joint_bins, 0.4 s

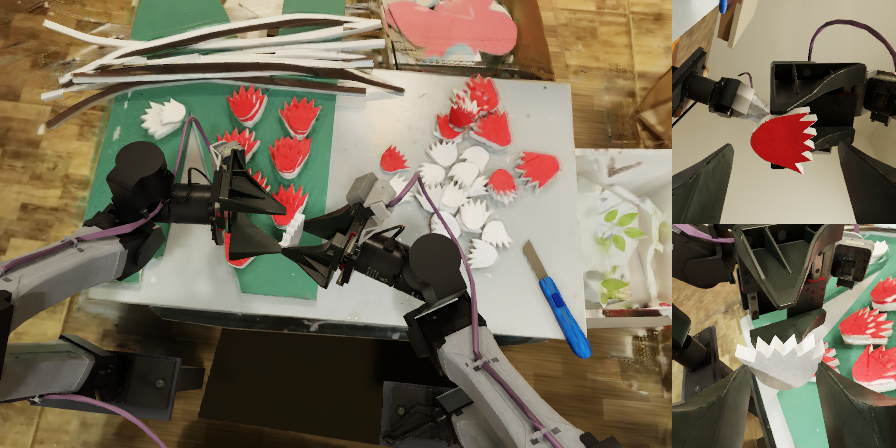R joints 30 66 21 45 -42 22, 218 -14 186, 32 95 -1, 88 -30 -38, 47. L joints -20 86 31 40 64 -100, 232 18 180, 10 -99 -12, 42 -7 90, 79. Camera 51 -84 840, 28 3 -96, 11 -99 0

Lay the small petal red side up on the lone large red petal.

128 127 130 123 129 127 121 128 127 127 129 128 128 229
